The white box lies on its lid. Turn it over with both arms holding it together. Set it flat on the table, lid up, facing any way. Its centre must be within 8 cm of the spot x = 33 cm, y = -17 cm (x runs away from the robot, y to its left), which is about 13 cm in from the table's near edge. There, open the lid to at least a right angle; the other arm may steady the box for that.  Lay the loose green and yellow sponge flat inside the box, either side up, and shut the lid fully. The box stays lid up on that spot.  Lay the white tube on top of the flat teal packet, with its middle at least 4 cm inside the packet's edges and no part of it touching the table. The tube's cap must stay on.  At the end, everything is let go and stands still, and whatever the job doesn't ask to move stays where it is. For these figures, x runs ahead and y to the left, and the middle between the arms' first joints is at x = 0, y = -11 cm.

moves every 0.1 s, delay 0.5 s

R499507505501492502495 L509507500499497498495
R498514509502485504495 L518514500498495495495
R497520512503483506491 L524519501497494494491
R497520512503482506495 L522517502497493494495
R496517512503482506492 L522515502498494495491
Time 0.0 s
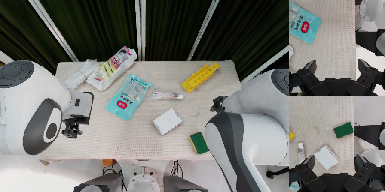C566 R565640287501600502496502400085e561557169 L442642290502600498496498400085e435557174

R497517512503483506495 L522516501498494495495
R497517512503483506489 L523518500498493494491
R497518512503482506494 L522517501498493494494
R497518512503482506490 L522516501498494494491
R497518512503483506495 L523516501497494494495
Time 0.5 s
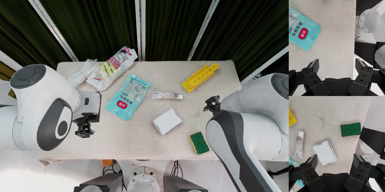C566 R564649292491599505527507404074e566555174 L452650290512599494506493400073e435555178

R497517512503483506492 L523517502497494494491
R497516513503483506495 L522517502498494495494
R498517513503482505490 L523517501498493495491
R498517513503482505495 L522516500498493494495
R497517512502483506490 L522517501498494494492
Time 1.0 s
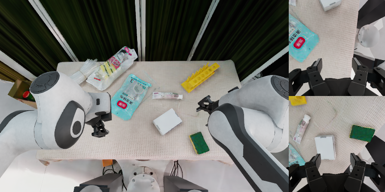C566 R562658298479598505556516418058e571552184 L464658289523597492517487402059e434553184

R497517513502483506495 L522517502498494494495
R497517513503482506492 L522517501498494494491
R497516512503482506495 L522517501498494494495
R498516511502483506490 L521517501498494494491
R498517512502483506494 L522517502497493494495
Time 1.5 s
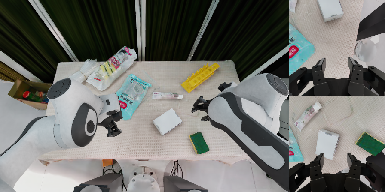C566 R561667303469595501577526442046e573550199 L474667290534594491527481406046e435550193

R497518512503483506491 L521518502497493494489
R497518512503482505494 L522517502498494494494
R498517511503482505492 L522517502499494494490
R498516511502483506495 L521517502498494494495
R499517510502483506492 L521518502498494494492
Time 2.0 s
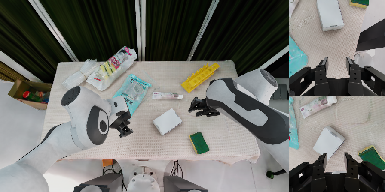C566 R559676309460591494588537472032e569550216 L486676290544589491536473411032e436549203

R500518510503483506495 L521518503498494494495
R498518511503483506491 L521519502498493495490
R497518510502482505495 L520519501498493495495
R498517509502484505491 L518518502499494495490
R499514508502487504495 L515515502499496495494
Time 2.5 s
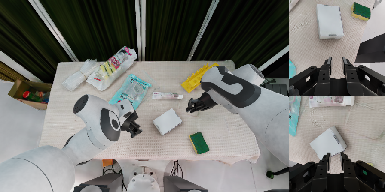C566 R558685314455588484589546504019e561555234 L496684290554584493542465417021e441549216

R500511506502490504494 L512512502499496496500
R500505504501494502500 L507506502499498498500
R499504503500495502495 L506505501500498498495
R500505502501494502495 L506505501500498498495
R501507503500494502495 L507508500499498498500
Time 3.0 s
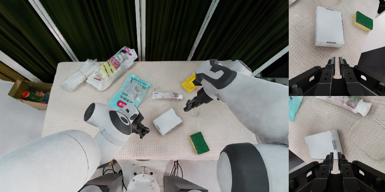C566 R557694318453585474579553532005e557561247 L505694290562578496548458423005e447551227

R501507503500495501500 L507508501
R500505503501495501500 L507505502500498498500
R500504503501495501500 L506505501
R500505502500496501499 L505505499500499498499
R501503502 L503503501
